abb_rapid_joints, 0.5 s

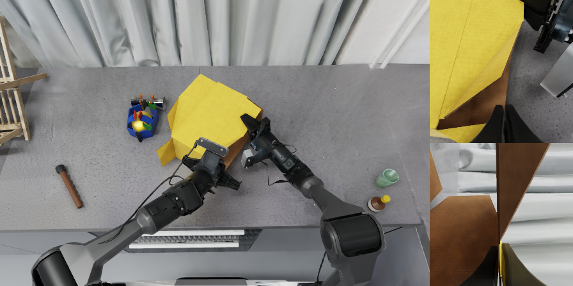R joints 10 104 -54 -34 -53 -66, 471 -102 141, 80 60 1, -1 -1 100, 3. L joints -53 94 -76 29 36 -42, 330 -27 138, 64 -35 -68, -47 -88 1, 0. Camera 6 -14 864, 47 0 -88, 0 -100 0
T_ROB_R: MoveAbsJ [10.2,104.4,-54.5,-33.5,-52.8,-66.4], vmax, fine, tool0;
T_ROB_R: g_MoveTo 2.6;
T_ROB_L: MoveAbsJ [-52.9,93.6,-75.9,29.0,36.3,-42.2], vmax, fine, tool0;
T_ROB_L: g_MoveTo 0.0;

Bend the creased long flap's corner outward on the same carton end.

T_ROB_R: MoveAbsJ [10.3,104.1,-54.6,-33.8,-50.9,-65.7], vmax, fine, tool0;
T_ROB_R: g_MoveTo 0.5;
T_ROB_L: MoveAbsJ [-51.3,94.2,-85.2,24.0,43.5,-33.5], vmax, fine, tool0;
